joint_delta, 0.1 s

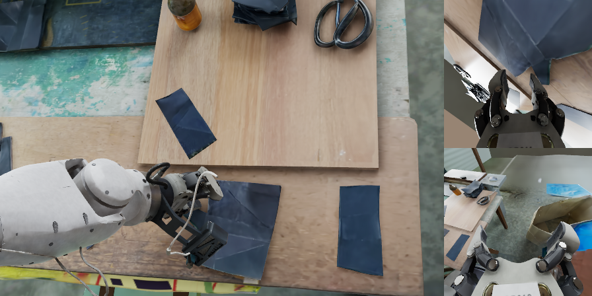R joints -80 -58 121 -131 -35 -8 79, 453 -354 283, 93 23 -28, 24 -97 -1, 126. L joints 142 55 -94 -109 82 6 13, 408 259 23, 28 -39 -88, -50 72 -48, 45. Camera 165 5 885, 34 24 -91, 8 -97 -23

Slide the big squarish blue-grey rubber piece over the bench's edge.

L486494518466509503486501
